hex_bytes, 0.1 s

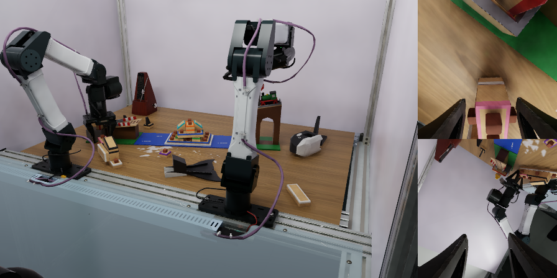R 63 208 1111, -85 32 42, -23 50 -84, 40. L -389 458 1167, 1 100 0, 87 -1 50, 52. Camera 503, 0 37 93, 100 0 0

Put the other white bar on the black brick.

8008008008008008008D680180381D800800800689
